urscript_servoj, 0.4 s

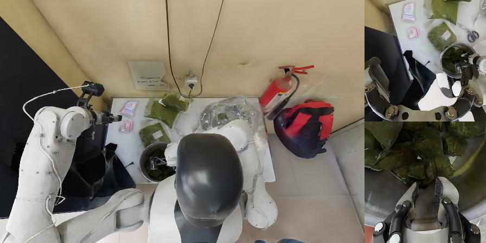R joints 39 -104 -35 -105 27 7 41, 246 99 95, 8 13 -99, 99 7 9, 27. L joints 56 50 -87 -107 -55 -6 -68, 354 349 508, 53 -13 -84, -25 -97 0, 120. Camera 15 55 1183, 41 -2 -91, -2 -100 2
servoj([0.6747, -1.8149, -0.6194, -1.8332, 0.4655, 0.1276, 0.7194]) # right
rq_move(197) # right
servoj([0.9734, 0.8774, -1.5139, -1.8613, -0.9631, -0.1102, -1.1829]) # left
rq_move(0) # left

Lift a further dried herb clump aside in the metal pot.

servoj([0.6371, -1.7691, -0.6271, -1.7968, 0.2002, -0.2079, 0.6991]) # right
rq_move(200) # right
